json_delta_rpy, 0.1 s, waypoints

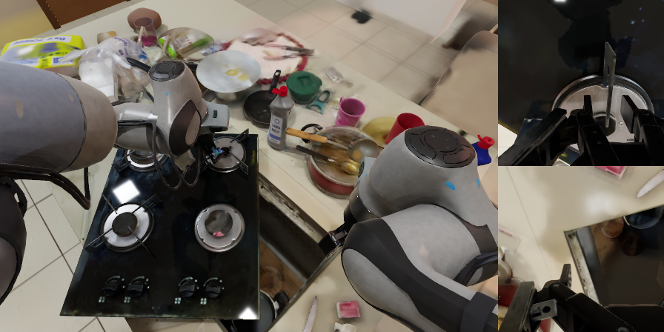R 338 -203 185, 0 0 -100, -50 87 0, 88. L 610 128 98, 12 -12 -99, 70 72 0, 35. Camera 150 0 764, 54 2 -84, 4 -100 0

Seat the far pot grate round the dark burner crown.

{"right": {"position": {"x": -0.1, "y": 0.0, "z": 0.0}, "rotation": {"roll": 0.3, "pitch": -0.2, "yaw": 0.2}}, "left": {"position": {"x": -0.2, "y": 2.5, "z": 22.9}, "rotation": {"roll": -0.2, "pitch": -0.5, "yaw": 0.4}}}
